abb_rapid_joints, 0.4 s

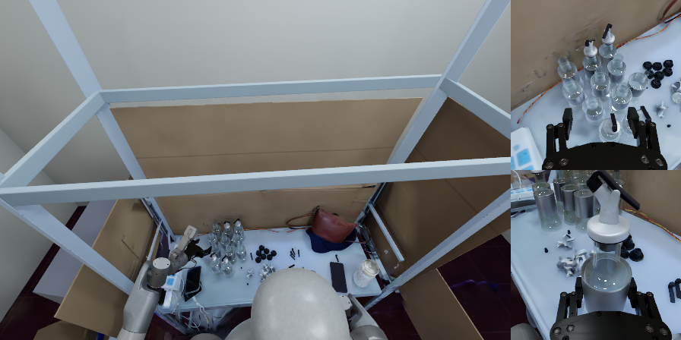R joints -26 38 -15 -112 19 -2 26, 336 -92 92, 60 76 -26, 78 -62 0, 52. L joints 29 68 -37 -122 -61 52 -23, 426 317 277, 68 -40 -61, -52 -85 -2, 66. Camera -47 78 1229, 71 -1 -71, -4 -100 -2
T_ROB_R: MoveAbsJ [-26.3,38.1,-14.7,-112.1,18.6,-1.8,26.2], vmax, fine, tool0;
T_ROB_R: g_MoveTo 52.1;
T_ROB_L: MoveAbsJ [28.9,68.0,-37.4,-121.6,-60.8,52.1,-23.1], vmax, fine, tool0;
T_ROB_L: g_MoveTo 65.9;

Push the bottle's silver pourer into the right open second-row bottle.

T_ROB_R: MoveAbsJ [-29.6,38.3,-18.5,-115.6,14.1,-2.9,26.1], vmax, fine, tool0;
T_ROB_R: g_MoveTo 11.6;
T_ROB_L: MoveAbsJ [38.6,69.6,-45.6,-119.7,-52.5,47.4,-38.5], vmax, fine, tool0;
T_ROB_L: g_MoveTo 64.5;
